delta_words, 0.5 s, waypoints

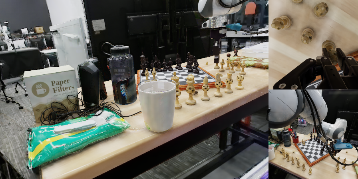R 420 196 926, 2 100 -1, -50 0 -87, 21. Camera 266, -3 33 94, 100 9 0

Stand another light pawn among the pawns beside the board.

R left 3 down 19 away 1 ccw 1 tipleft 1 close 21
